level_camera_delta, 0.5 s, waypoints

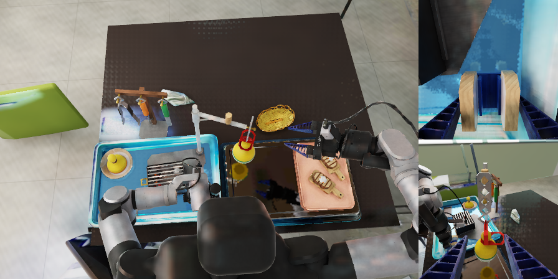R 247 940 401, -93 24 27, 28 -1 96, 54. L -45 1308 280, -1 98 18, 100 -1 8, 76. Camera 1356, -1 92 38, 100 1 0

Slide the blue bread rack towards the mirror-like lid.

R500500500500500500501 L503501501500500500493
